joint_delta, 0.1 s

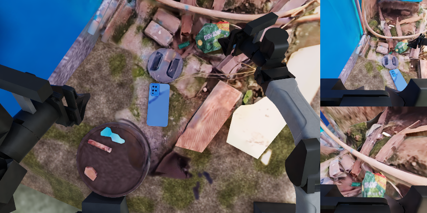R joints 8 165 124 13 -24 4, 661 -139 37, 74 51 -44, 44 -86 -26, 53. L joints 0 97 88 -36 13 13, 442 279 322, 69 -23 -69, -31 -95 1, 52. Camera 420 37 760, -1 9 -100, 0 -100 -9

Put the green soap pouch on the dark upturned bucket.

R500498500501508500501 L500500500500500500501
